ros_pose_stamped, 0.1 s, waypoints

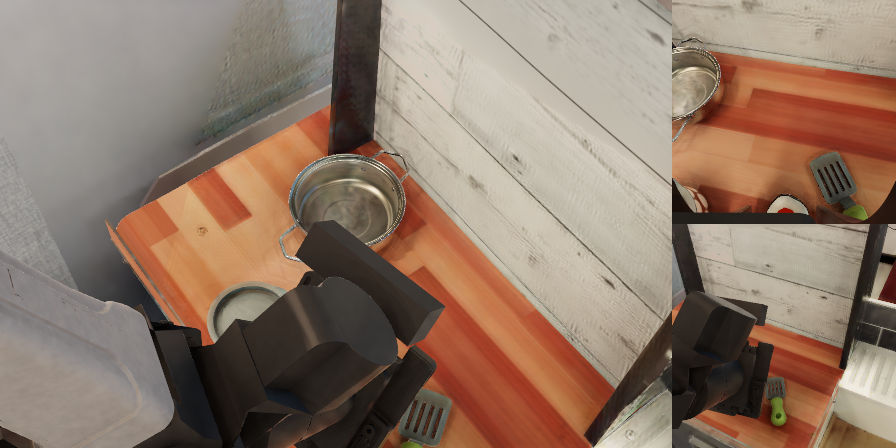R 253 -19 18, 70 16 -70, 20 -98 -2, 56. Camera 84 -236 674, 32 45 -83, 81 -59 0
pose: {position: {x: 0.2527, y: -0.0188, z: 0.0181}, orientation: {x: -0.918, y: -0.090, z: -0.383, w: 0.048}}
gripper: {position: 0.0556}

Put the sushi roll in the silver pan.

pose: {position: {x: 0.2548, y: -0.0194, z: 0.0181}, orientation: {x: -0.919, y: -0.080, z: -0.385, w: 0.036}}
gripper: {position: 0.0555}
